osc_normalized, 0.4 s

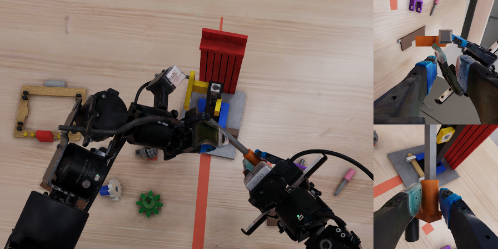R 264 -79 144, 72 53 -46, 69 -61 38, 16. L 274 -20 180, 6 -83 -55, 5 -55 84, 19. Camera 45 9 909, 33 3 -94, 9 -100 0

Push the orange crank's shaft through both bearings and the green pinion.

[0.207, -0.212, -0.038, -0.384, -0.124, 0.240, 1.00, -0.178, 0.179, 0.051, 0.216, -0.437, 0.084, 0.15]
